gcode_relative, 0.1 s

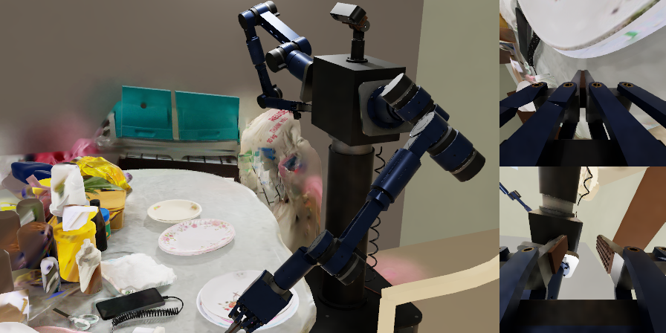R -76 -342 274, -31 94 10, -93 -29 -23, 41. L 598 620 45, 47 -39 -79, -60 52 -61, 0. Camera 935 1678 851, -32 -88 -34, -94 34 0

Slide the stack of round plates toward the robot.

T1 G91 G1 X0.7 Y0.2 Z-0.5 A0.0 B0.0 C0.0 S40.0
T2 G91 G1 X0.4 Y-0.6 Z-1.2
